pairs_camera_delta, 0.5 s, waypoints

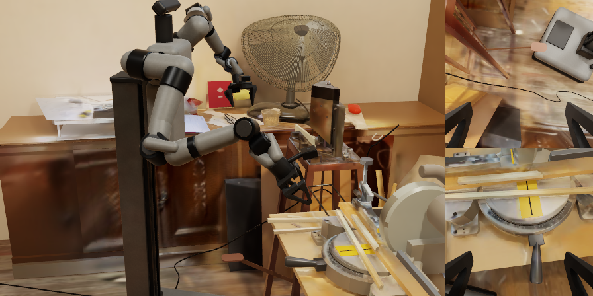R 235 130 1503, 67 69 26, 1 35 -94, 89. L 90 -197 2366, 14 97 -19, -96 9 -25, 89. Base. Camera 879, 0 -94 -34

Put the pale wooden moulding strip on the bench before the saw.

R: position x=+0 y=+0 z=+0 rotation rx=+0.0 ry=+0.1 rz=+0.0 | L: position x=+0 y=+0 z=+0 grip=-1 | base forward=+23 left=+11 turn_left=-0.9
